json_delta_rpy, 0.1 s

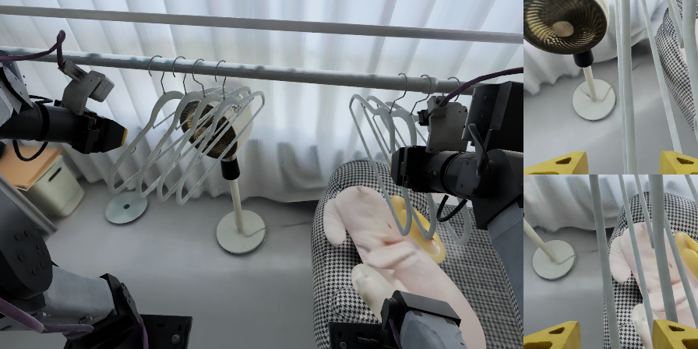R 236 -258 213, 76 -2 -66, -2 -100 0, 35. L 308 289 217, 65 -39 -65, -49 -87 3, 33. Camera -113 -17 568, 67 4 -74, 4 -100 -1

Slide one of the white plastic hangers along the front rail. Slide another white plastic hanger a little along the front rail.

{"right": {"position": {"x": -0.7, "y": -1.1, "z": -2.4}, "rotation": {"roll": -0.2, "pitch": 1.3, "yaw": 0.5}, "grip": 0.36}, "left": {"position": {"x": -0.9, "y": -0.4, "z": -1.5}, "rotation": {"roll": 0.7, "pitch": 1.0, "yaw": 0.3}}}
